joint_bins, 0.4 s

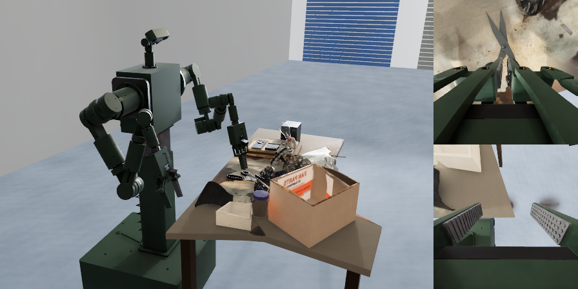R joints 124 -85 72 135 15 -146 -151, 326 -439 121, 34 -1 -94, 0 -100 1, 85. L joints -114 -110 145 -100 0 117 -36, 440 112 70, 25 -10 -96, -36 -93 0, 8. Camera 949 -1674 859, -32 88 -34, 94 34 0

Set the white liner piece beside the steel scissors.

128 128 128 128 128 128 128 255 119 118 162 165 96 93 150 0
